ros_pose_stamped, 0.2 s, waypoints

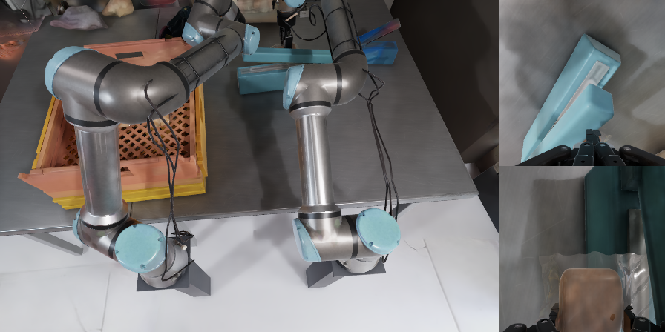R 822 -176 102, -20 -1 -98, -98 -7 20, 66. L 732 -24 225, 28 -42 -87, 83 56 -1, 0. Camera -189 21 942, 48 -1 -88, -6 -100 -2
right_pose: {position: {x: 0.8217, y: -0.1758, z: 0.1024}, orientation: {x: 0.726, y: -0.680, z: -0.070, w: 0.073}}
right_gripper: {position: 0.0657}
left_pose: {position: {x: 0.7322, y: -0.0237, z: 0.2252}, orientation: {x: 0.451, y: 0.854, z: -0.123, w: 0.227}}
left_gripper: {position: 0.0003}

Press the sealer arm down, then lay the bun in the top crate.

right_pose: {position: {x: 0.8217, y: -0.1758, z: 0.1024}, orientation: {x: 0.726, y: -0.680, z: -0.070, w: 0.074}}
right_gripper: {position: 0.0656}
left_pose: {position: {x: 0.7323, y: -0.0207, z: 0.1755}, orientation: {x: 0.451, y: 0.854, z: -0.123, w: 0.226}}
left_gripper: {position: 0.0005}
